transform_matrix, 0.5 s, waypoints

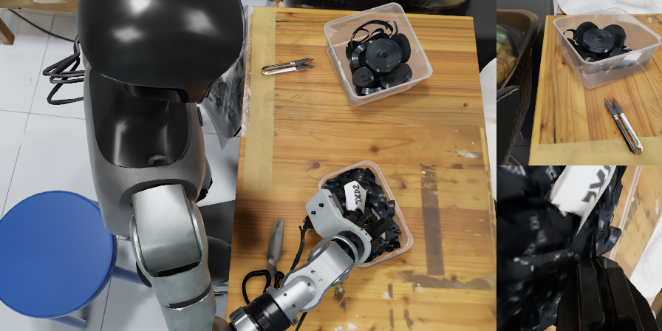R 300 -143 63, 62 37 -69, 61 31 72, 0. L 158 281 181, 91 -33 -24, -34 -94 1, 82. Camera 71 -239 853, 6 28 -96, 98 -20 0
right matrix: -0.485 0.614 0.622 0.300 0.874 0.315 0.371 -0.143 0.032 0.724 -0.689 0.063; gripper: 0.000
left matrix: 0.232 -0.338 0.912 0.158 -0.071 -0.941 -0.331 0.281 0.970 0.013 -0.242 0.181; gripper: 0.082

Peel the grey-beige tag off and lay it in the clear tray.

right matrix: -0.481 0.596 0.643 0.306 0.877 0.318 0.361 -0.144 0.010 0.738 -0.675 0.070
left matrix: 0.232 -0.339 0.912 0.158 -0.071 -0.941 -0.332 0.281 0.970 0.012 -0.242 0.182
